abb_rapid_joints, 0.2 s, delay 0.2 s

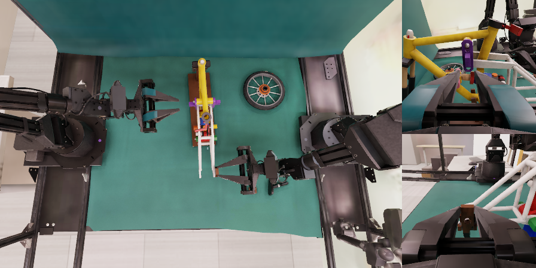R joints 26 20 55 25 -76 -6, -120 -50 125, -5 100 -1, 100 5 2, 19. L joints 17 -12 64 18 -55 -3, 65 89 228, 5 -100 3, -99 -6 -14, 21. Camera -150 25 793, 22 -2 -97, 0 -100 2
T_ROB_R: MoveAbsJ [26.3,20.1,55.5,24.9,-76.5,-6.4], vmax, fine, tool0;
T_ROB_R: g_MoveTo 19.2;
T_ROB_L: MoveAbsJ [17.4,-12.5,64.3,18.5,-54.7,-3.1], vmax, fine, tool0;
T_ROB_L: g_MoveTo 20.7;

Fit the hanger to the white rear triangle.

T_ROB_R: MoveAbsJ [26.4,20.9,55.1,25.1,-76.7,-6.8], vmax, fine, tool0;
T_ROB_R: g_MoveTo 0.0;
T_ROB_L: g_MoveTo 21.0;
